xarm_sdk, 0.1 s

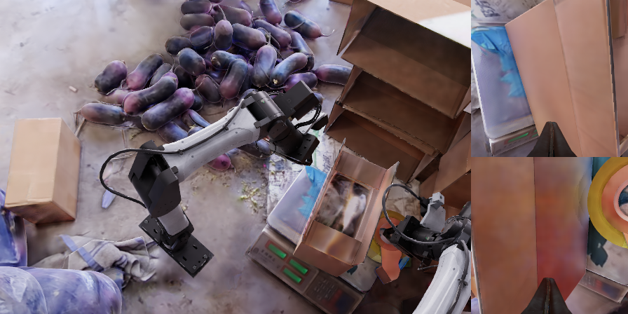R 312 -150 304, 6 55 -83, 23 -82 -53, 0. L 326 92 321, 26 -49 -83, 0 -86 51, 0. Camera -92 -48 1213, 32 28 -91, 66 -75 0
right.set_servo_cartesian([311.9, -149.8, 304.2, -147.4, -9.9, 9.2])
right.set_gripper_position(0)
left.set_servo_cartesian([325.5, 92.4, 321.0, 148.4, -12.9, 8.1])
left.set_gripper_position(0)

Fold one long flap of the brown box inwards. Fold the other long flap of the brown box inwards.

right.set_servo_cartesian([298.5, -107.7, 310.2, -144.9, -9.8, 7.3])
left.set_servo_cartesian([331.8, 39.5, 314.7, 145.4, -9.2, 10.0])
